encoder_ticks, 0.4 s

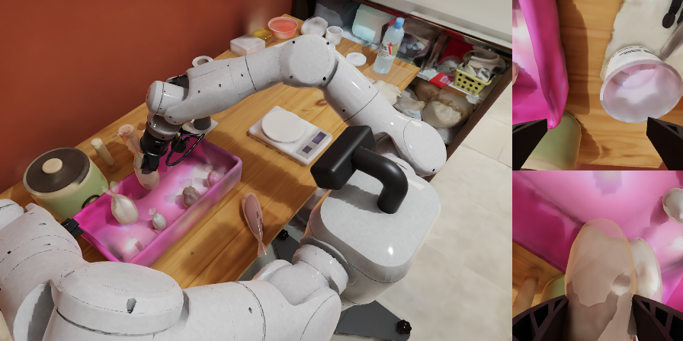R joints 28 -92 -42 -63 -48 -41 -5, 555 138 179, 32 39 -86, -77 64 0, 39. L joints 108 54 -80 -94 35 -38 2, 480 427 206, 42 4 -91, -9 100 0, 89. Camera -28 321 868, 39 -45 -81, -76 -65 0
2364,1000,1567,1329,1503,1579,1991,39,3273,2667,1134,975,2445,1621,2066,89

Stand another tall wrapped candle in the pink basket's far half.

2335,997,1556,1321,1499,1609,2003,28,3273,2667,1134,975,2445,1621,2066,89
